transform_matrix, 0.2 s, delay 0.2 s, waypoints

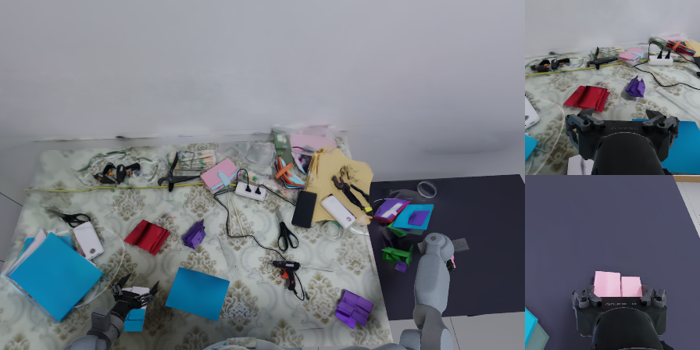R 372 -829 11, 3 -56 -83, -100 -6 0, 82. L 305 344 212, 79 -22 -57, -27 -96 0, 102. Camera 79 -47 1321, 48 -2 -88, -4 -100 0
right matrix: 0.047 -0.998 0.032 0.372 -0.826 -0.057 -0.560 -0.829 0.561 0.000 -0.828 0.011; gripper: 0.082
left matrix: 0.553 -0.266 0.790 0.305 -0.156 -0.964 -0.215 0.344 0.819 -0.004 -0.574 0.212; gripper: 0.102

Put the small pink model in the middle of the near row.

right matrix: 0.047 -0.998 0.028 0.371 -0.825 -0.055 -0.562 -0.830 0.563 0.003 -0.826 0.012; gripper: 0.088
